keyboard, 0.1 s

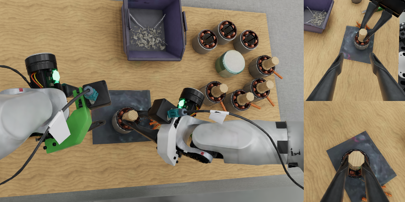R 177 637 117, -71 62 34, 43 0 90, 17. L 103 571 113, 76 62 21, 27 -1 -96, 40. Camera 712, 31 93 21, 95 -32 0

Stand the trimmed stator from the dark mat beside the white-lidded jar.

R> d2 r6 x8
